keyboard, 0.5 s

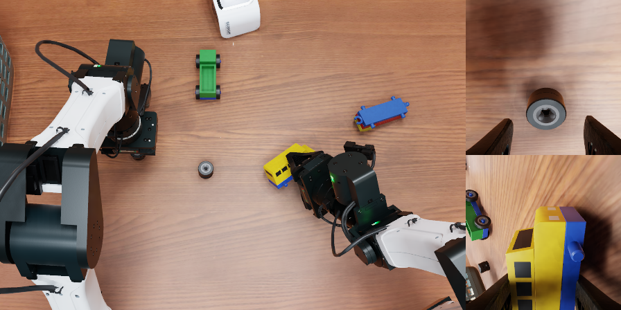R 127 878 286, -48 62 62, 36 78 -51, 40. L -163 879 321, 0 100 -1, 100 0 -1, 45. Camera 916, 2 94 33, 100 -2 0

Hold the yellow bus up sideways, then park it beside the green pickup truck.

R> a1 f1 w1 x40
